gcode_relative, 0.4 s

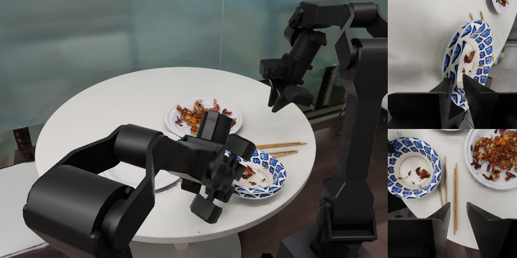R 336 -302 145, 11 31 -94, 95 -32 0, 25. L 214 -107 57, 26 -62 -74, 29 -68 67, 15. Camera -172 189 558, 72 -36 -59, -45 -90 0

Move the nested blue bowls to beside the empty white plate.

T1 G91 G1 X0.0 Y0.0 Z0.0 A0.0 B0.0 C0.0 S25.5
T2 G91 G1 X-2.4 Y7.2 Z2.3 A0.0 B0.0 C0.2 S21.8
